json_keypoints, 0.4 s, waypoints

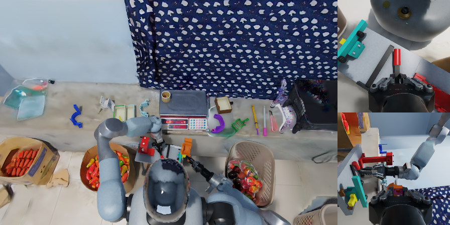R 346 -111 73, 60 79 14, -2 -15 99, 22. L 429 71 -71, -27 -11 -96, -38 92 0, 14. Camera -88 -12 1334, 52 2 -85, 4 -100 0
{"right": {"points": [274.7, -206.2, 56.5, 346.5, -107.9, 52.1, 345.7, -114.4, 93.5]}, "left": {"points": [461.7, 84.7, 44.2, 422.8, 86.8, -70.5, 435.8, 55.6, -70.5]}}

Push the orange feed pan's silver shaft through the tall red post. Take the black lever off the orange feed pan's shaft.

{"right": {"points": [274.7, -206.2, 56.5, 346.3, -109.6, 62.9, 345.9, -112.7, 82.7]}, "left": {"points": [460.9, 84.6, 43.4, 419.3, 93.3, -71.3, 437.8, 48.9, -71.3]}}
